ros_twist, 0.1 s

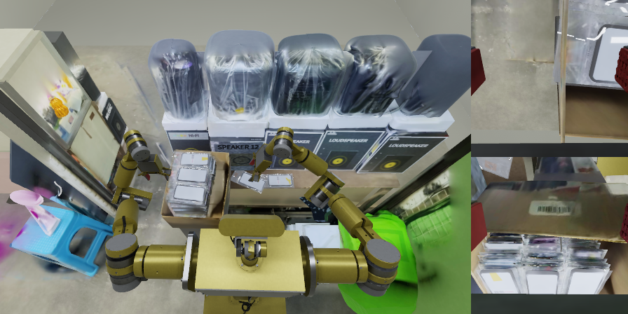R 453 -18 363, 2 35 -94, -100 5 -1, 83. L 414 437 359, 2 1 -100, 2 -100 -1, 83. Camera -128 23 1432, 53 3 -85, 2 -100 -2

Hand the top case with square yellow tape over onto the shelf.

right_twist: {linear: {x: 0.006, y: -0.006, z: 0.003}, angular: {x: 0.00, y: 0.00, z: 0.00}}
right_gripper: {position: 0.083}
left_twist: {linear: {x: 0.018, y: -0.014, z: 0.012}, angular: {x: 0.00, y: 0.00, z: 0.00}}
left_gripper: {position: 0.083}
